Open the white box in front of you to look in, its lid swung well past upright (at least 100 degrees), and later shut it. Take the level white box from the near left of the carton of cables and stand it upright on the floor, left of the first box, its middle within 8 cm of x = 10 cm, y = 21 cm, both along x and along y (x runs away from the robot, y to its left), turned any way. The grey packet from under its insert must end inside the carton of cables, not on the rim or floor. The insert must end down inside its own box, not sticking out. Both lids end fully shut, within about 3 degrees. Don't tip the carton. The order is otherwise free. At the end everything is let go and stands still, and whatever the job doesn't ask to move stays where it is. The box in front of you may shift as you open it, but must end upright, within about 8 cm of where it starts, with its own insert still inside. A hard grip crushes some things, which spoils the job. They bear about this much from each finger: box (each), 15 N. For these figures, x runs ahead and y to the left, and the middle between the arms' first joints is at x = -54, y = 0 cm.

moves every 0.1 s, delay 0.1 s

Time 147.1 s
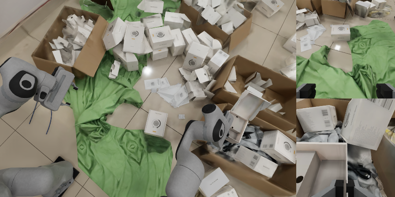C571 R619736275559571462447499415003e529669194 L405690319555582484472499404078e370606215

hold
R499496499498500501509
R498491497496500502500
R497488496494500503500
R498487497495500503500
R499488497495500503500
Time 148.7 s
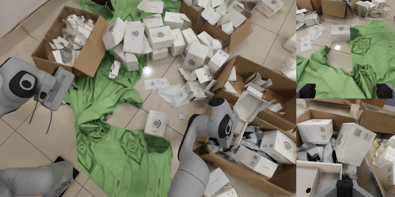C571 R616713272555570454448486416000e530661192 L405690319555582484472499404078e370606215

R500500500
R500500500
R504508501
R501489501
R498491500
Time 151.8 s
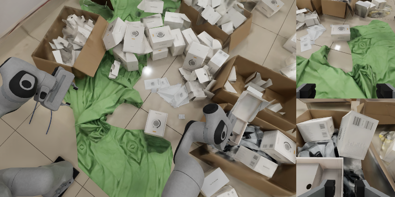C571 R615723271559571462446500416025e523658191 L405690319555582484472499404078e370606215

hold
hold
hold
hold
hold
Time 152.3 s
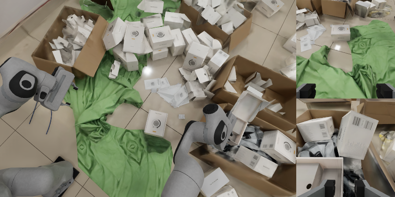C571 R615723271559571462446500416025e523659191 L405690319555582484472499404078e370606215

hold
R502510502500499500493
R504519503500499500493
R504520502
R504515502500500500505
R501509503
R501511502
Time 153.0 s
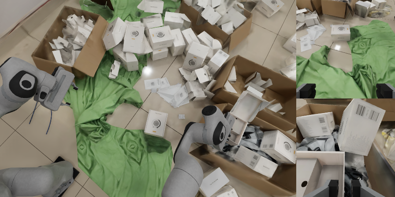C571 R616730272559571463447500415016e524662192 L405690319555582484472500404078e370606215

R502512501
R501507502
R501504502
R500506502
R501509500e498510503
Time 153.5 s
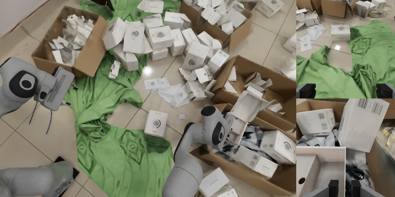C571 R616734272559571463447499415016e524664193 L405690319555582484472500404078e370606215

R501509501e498510503
R500504501
hold
hold
R501500500500500500491
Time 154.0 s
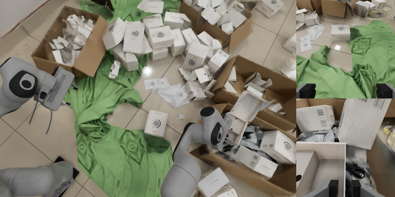C571 R616736272559571463447500415016e524666194 L405690319555582484472500404078e370606215

R501501500499500500491
hold
R500501501500500500505
R500501501500500500505
R500501501500500500505
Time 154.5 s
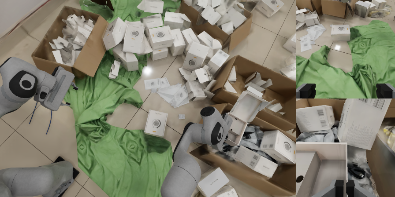C571 R616736272559571463447499415003e524666194 L405690319555582484472500404078e370606215

R500500500500500500505
hold
hold
hold
R500499500500500500496
hold
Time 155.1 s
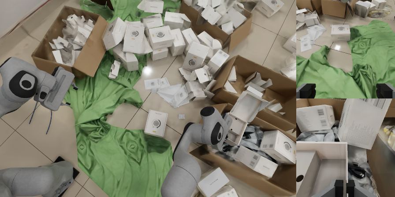C571 R616736272559571463447499415003e524666194 L405690319555582484472500404078e370606215

hold
hold
hold
R500500500500500500508
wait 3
R500496500499500501500
R500493499497500501500
R500491499497500502500
R500492500497500502500
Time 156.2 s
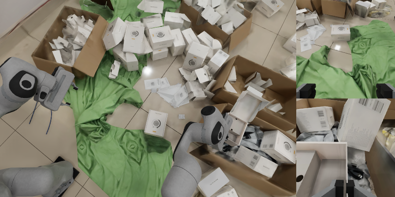C571 R616734272558571460448496415003e525665193 L405690319555582484472500404078e370606215

R500492500497500502500
R499492500497500502500
R499492500497500502500
R500492500497500502500
R500496500
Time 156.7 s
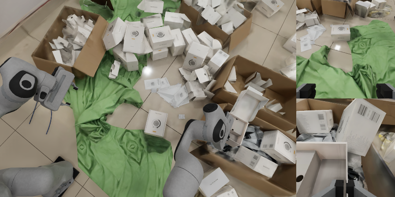C571 R616729271556571457448489415003e526665193 L405690319555582484472500404078e370606215

hold
hold
hold
hold
hold
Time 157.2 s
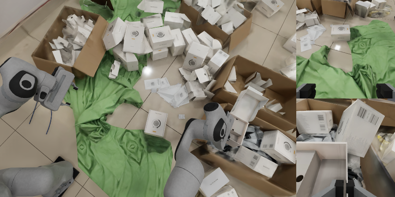C571 R616729271556571456448489415003e527665193 L405690319555582484472500404078e370606215

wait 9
R500500500500500500514
hold
hold
R500500500500500500495
R500500500500500500495
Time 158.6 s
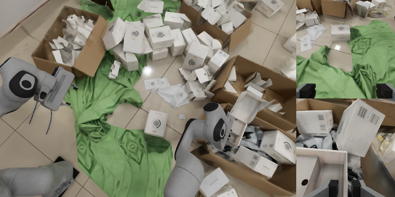C571 R616729271556571456448489415012e527665193 L405690319555582484472500404078e370606215

R500500500500500500495
hold
hold
R500500500500500500506
R500500500500500500505
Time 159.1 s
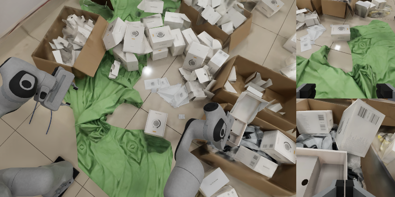C571 R616729271556571456448489415001e527665193 L405690319555582484472500404078e370606215

R500500500500500500505
R500500500500500500505
R500500500500500500505
R500500500500500500505
R500500500500500500505
R500500500500500500505
R500500500500500500517
R500500500500500500517
R500500500500500500509
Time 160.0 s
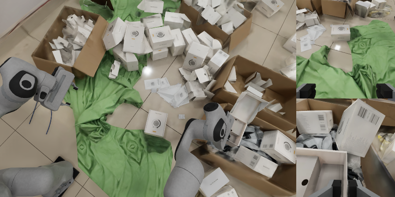C571 R616729271556571456448489415019e527665193 L405690319555582484472500404078e370606215

hold
hold
hold
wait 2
R500502499503500498500
R499504498506499496500
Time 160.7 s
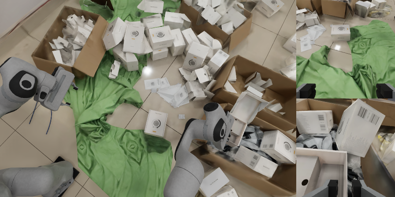C571 R616729272556571457448491415018e526664193 L405690319555582484472500404078e370606215

R498509496506499497500
R498509495504499498500
R500508498503500499500
R501505499
R499505500
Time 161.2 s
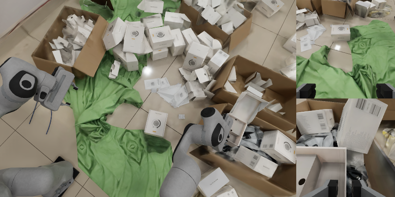C571 R616733270560571463448499414018e522663193 L405690319555582484472500404078e370606215

R499506501
R500508500
R500508500
R500504501
hold
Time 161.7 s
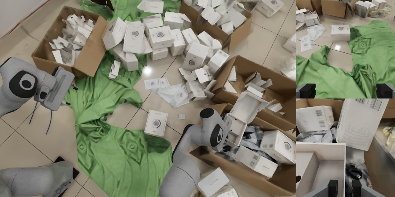C571 R616736270560571463448499414018e522664193 L405690319555582484472500404078e370606215

R500500501501500500490
R500501500501500500490
hold
R500501500500500500505
R500500500500500500505
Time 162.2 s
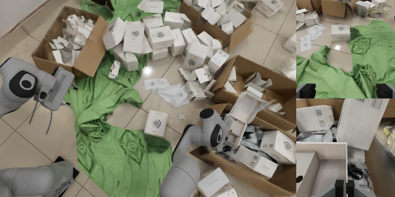C571 R616736270560571463448499414003e522664193 L405690319555582484472500404078e370606215

R500499500500500500505
R500500500500500500505
hold
hold
hold
R500500500500500500496
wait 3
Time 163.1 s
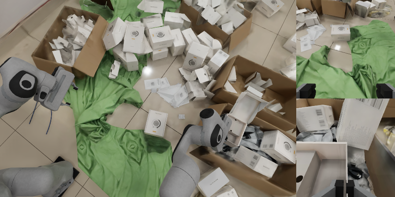C571 R616736270560571463448499414003e522664193 L405690319555582484472500404078e370606215

hold
R500500500500500500509
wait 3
R500498500
R500495500
R500493500499500500500
R500493500
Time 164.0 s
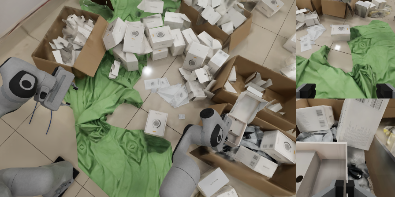C571 R616735270560571463448499414003e522663193 L405690319555582484472500404078e370606215

R500494500499500501500
R501494500
R501495500
R501498500
hold
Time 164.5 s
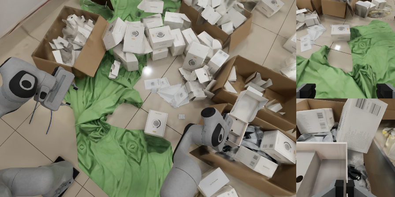C571 R615733270559572463449498414003e522662192 L405690319555582484472500404078e370606215

hold
hold
hold
R501494501
R501490502
R501486503
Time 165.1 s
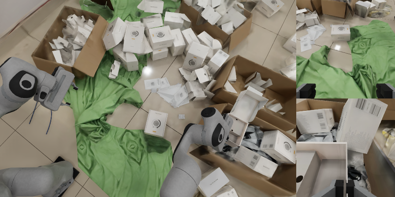C571 R616731271559571463449498414003e522662192 L405690319555582484472500404078e370606215

R501487502
R502487501
R501486501
R501484502
R500482502
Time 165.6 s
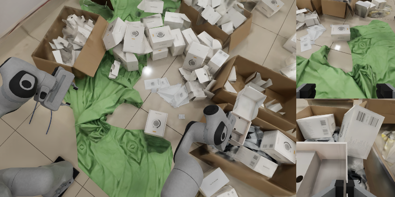C571 R616724272559571463449498414003e523660192 L405690319555582484472500404078e370606215

R501483501
R501483500
R501483501
R500483501
R500483501
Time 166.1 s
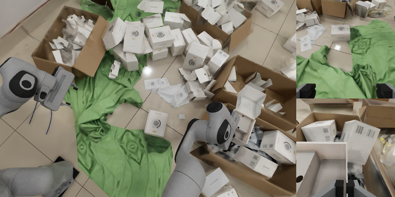C571 R617716272559572463449498414003e524657191 L405690319555582484472500404078e370606215

R501483501
R501482501
R501481501
R499479499499500500500
R498477498
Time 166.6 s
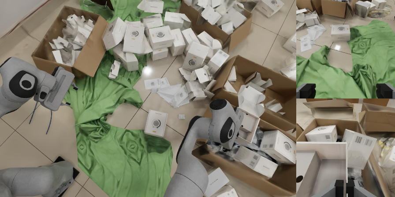C571 R617707273559571463449498414003e525654189 L405690319555582484472500404078e370606215

R497475496498500501500
R496474494498500502500
R492473493498500503500
R489472492499500503500
R483471490500500505500
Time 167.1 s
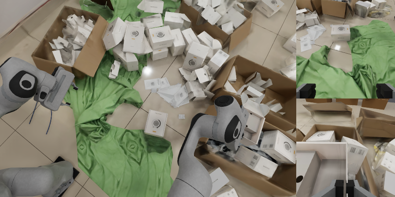C571 R614693270556573461449493414003e524649187 L405690319555582484472500404078e370606215

R481471489500500506500
R480472488500501506500
R480473489500501506500
R482477490500500505500
R485479491501500505500
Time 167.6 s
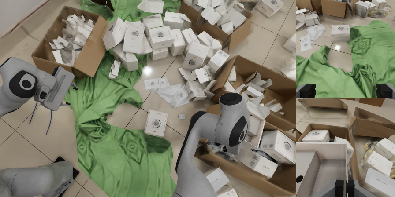C571 R605679265548578461449488415003e522640181 L405690319555582484472500404078e370606215

R493489494e502490492
R498498498
R501503500
R500502501
hold
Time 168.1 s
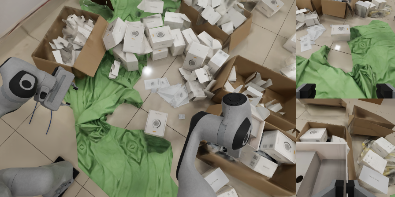C571 R603676263546580461449487415003e521636178 L405690319555582484472500404078e370606215

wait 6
R486496498498496499500
R472493497497491498500
R462490496496489498500
R465491494496489498500
R471492494496490498500
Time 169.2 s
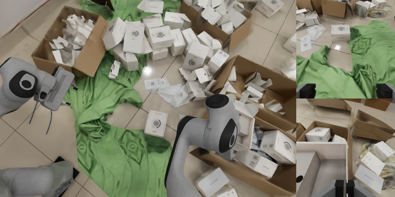C571 R590672262554576464462484409003e514631172 L405690319555582484472500404078e370606215

R482495496498494498500
R478494496498494498500
R476493497497491498500
R465491496497489498500
R476493496498493499500
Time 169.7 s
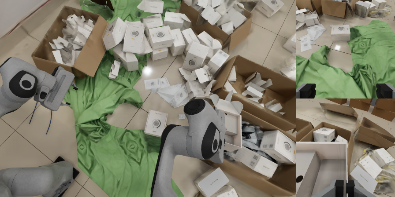C571 R575669261562572470477480405003e508625163 L405690319555582484472500404078e370606215

R481494495497494499500
R478494495495491498500
R463492494494489497500
R462493491493489498500
R470494490491490498500e502490484
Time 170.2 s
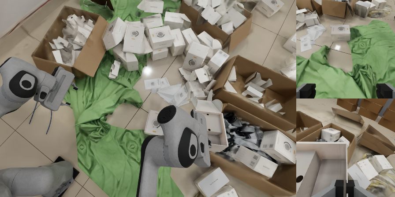C571 R560666258569568474492472404003e505620155 L405690319555582484472500404078e370606215

R477495492493491499500
R474495491491491499500
R471496490489490498500
R476497492491493498500
R476497492491493498500
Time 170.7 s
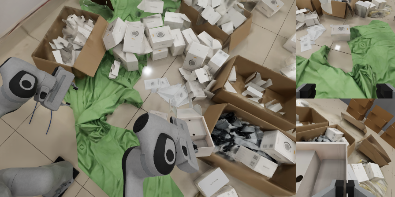C571 R545664254575562476507456410003e505616148 L405690319555582484472500404078e370606215

R477496490489491499500
R478497491492493499500
R475497490491493498500
R476497490488491498500
R479497492492493499500
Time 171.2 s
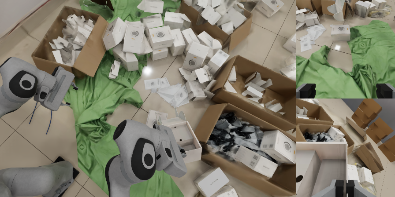C571 R534663250580555477519440423003e503616145 L405690319555582484472500404078e370606215

R479497490490495498500
R485497489485495497500
R480497487483495495500
R478497487483496494500
R488496487482498494500
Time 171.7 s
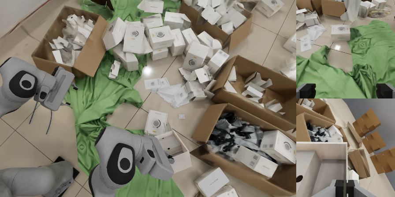C571 R522662243586544473522421443003e499617144 L405690319555582484472500404078e370606215

R493497488482499493500
R494497488482500493500
R493498489482500493500
R493497489483500493500
R494497488483500493500
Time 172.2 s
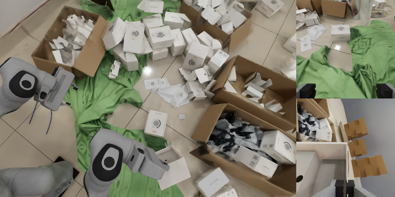C571 R519661237590522463512405472003e492621146 L405690319555582484472500404078e370606215

R494498487482501493500
R495498488482501493500
R495499488482500493500e496503503
R494500487483500493500e498501501
R495501486483500493500
